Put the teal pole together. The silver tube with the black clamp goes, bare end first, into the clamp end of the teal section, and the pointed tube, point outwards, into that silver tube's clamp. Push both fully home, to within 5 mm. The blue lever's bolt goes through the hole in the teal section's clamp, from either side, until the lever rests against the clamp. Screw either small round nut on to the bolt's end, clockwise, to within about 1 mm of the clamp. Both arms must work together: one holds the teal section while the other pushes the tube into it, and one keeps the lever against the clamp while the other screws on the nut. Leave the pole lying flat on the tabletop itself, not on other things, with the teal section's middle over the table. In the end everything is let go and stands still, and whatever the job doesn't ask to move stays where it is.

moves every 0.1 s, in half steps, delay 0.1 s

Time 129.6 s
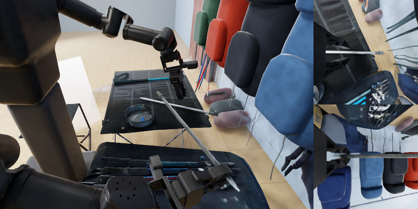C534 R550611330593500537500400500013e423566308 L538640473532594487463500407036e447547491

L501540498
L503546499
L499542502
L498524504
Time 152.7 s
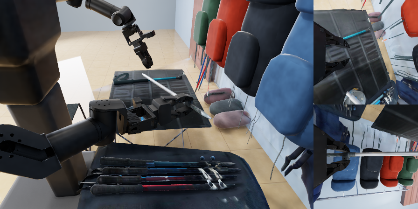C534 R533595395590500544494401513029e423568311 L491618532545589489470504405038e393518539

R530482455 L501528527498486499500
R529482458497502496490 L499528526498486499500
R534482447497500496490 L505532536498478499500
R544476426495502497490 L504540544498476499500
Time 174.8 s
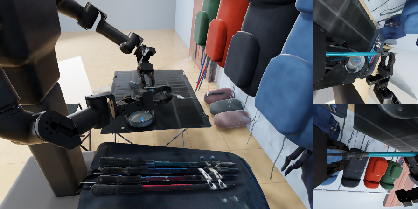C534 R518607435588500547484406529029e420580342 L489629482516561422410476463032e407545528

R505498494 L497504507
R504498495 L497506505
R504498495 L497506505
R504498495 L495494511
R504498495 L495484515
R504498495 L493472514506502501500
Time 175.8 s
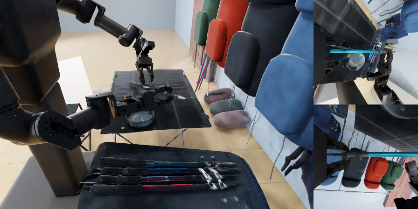C534 R519608433588500547484406529029e421579341 L487621483514567427410479463034e404537533

R541496455500492500490e530478455 L487482452531512499500
R548492450498494499490 L486488451527512499500
R547494452500494500490 L489492457525512499500
R545492453500494500490 L490496464522510500500
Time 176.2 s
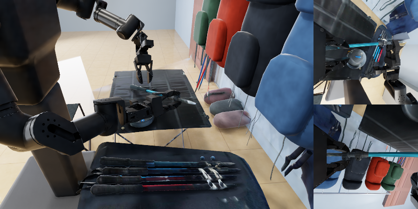C534 R527608424586500551483406529029e426576333 L485617474509580441407486467034e405533534

R546496449497494501490 L492504461521510499500
R548496450500492500490 L493514463522508500500
R546496449500494500490 L491516463521508501500
R545496451497496501490 L491530458524510500500e538538471
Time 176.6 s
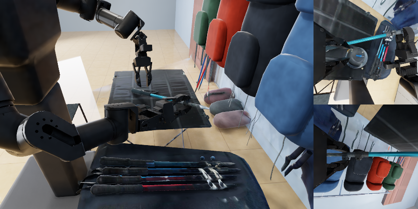C534 R537607414583501555483406528029e430571326 L484619467506589454405491471034e410535531

R543496456498494499490 L490546455529512498500e546548460
R531496468 L486538460520510500500
R520500476 L487542467517508501500
R510500487 L495550473521506501500
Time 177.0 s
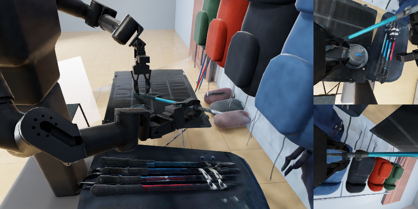C534 R544607406582501558481406529029e434568323 L482626459504595469403497477034e418542525

R511500485499498502490 L491552467519508502500
R509500491 L496532485513504500500
R504498495 L495526491512502499500
L498526490512504499500
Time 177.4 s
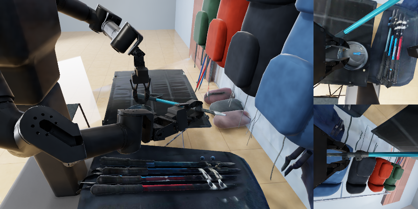C534 R546607404581502558482406529029e435567322 L481633453503598480402499481034e425547518

L495528487511504501500
L498524495511502501500
L498518495508502502500
L501512498
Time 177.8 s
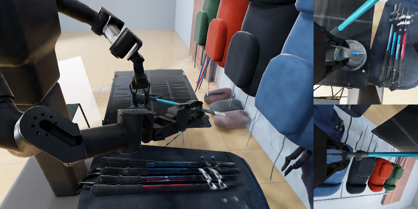C534 R546607404581502558482406529029e435567322 L480637450503599486401500483034e429549513

L500512500504500500500
L500514500507500499500
L499514497507500499500
L499514497506502501500
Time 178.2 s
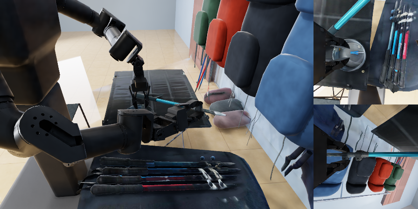C534 R546607404581502558482406529029e435567322 L480640449502599489401500484034e431550511

L501510503
L500506504
L501502507
L500502504
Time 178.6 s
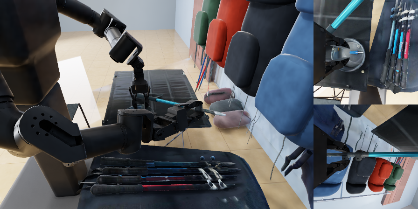C534 R546607404581502559482406529029e435567322 L480641448502600491401500485034e432551509

L500502504
L499502506
L500502504
L500504504
L501504507
L501502507
L499502506
L499502506
L499504506
L501504507
L501504507
L499504506
L499502506
L499502506
L499504506
L499504506
L499504506
L499504506
L501504507
L500502504
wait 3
L499512497503498499500
L502522492
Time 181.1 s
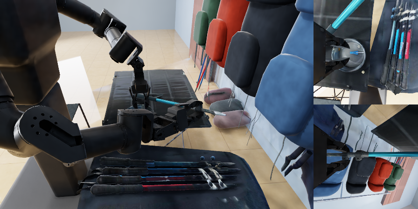C534 R546607404581502559482406529029e435567322 L480641448502600492401501485034e432551508

L501536485502498501500
L502540487504496502500
L499536488
L501522494
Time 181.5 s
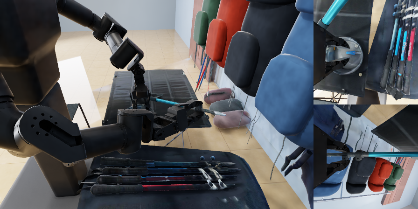C534 R546607404581502559482406529029e435567322 L481647446502600493401501483034e433554504

L501518498
L501520498503498499500
L499520497
L497516496
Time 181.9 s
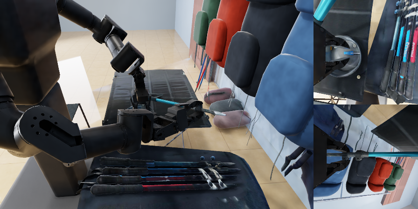C534 R546607404581502559482406529029e435567322 L481652445502600495402501482034e433557502

L500514500
L501510498
L499510497
L500514500
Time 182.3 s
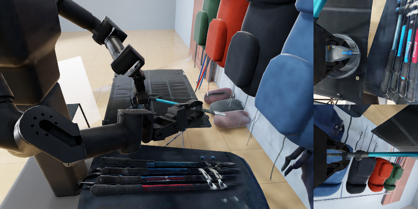C534 R546607404581502559482406529029e435567322 L481654445502600495402501482034e433558500

L499510502
L499504502
hold
L501502498500500500466
